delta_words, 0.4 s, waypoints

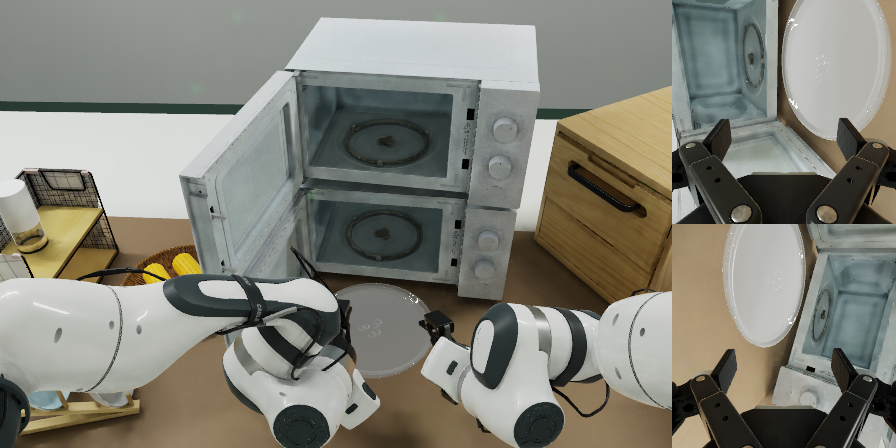R 129 837 719, -27 50 82, -19 -87 46, 87. L -18 813 734, 16 46 87, -6 89 -46, 87. Camera 967, -3 61 79, 100 4 0

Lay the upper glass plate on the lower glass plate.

R right 15 up 2 near 9 tipnear 1 cw 1 tipleft 2 open 1 L left 19 down 20 near 15 tipnear 1 ccw 1 tipleft 2 open 1
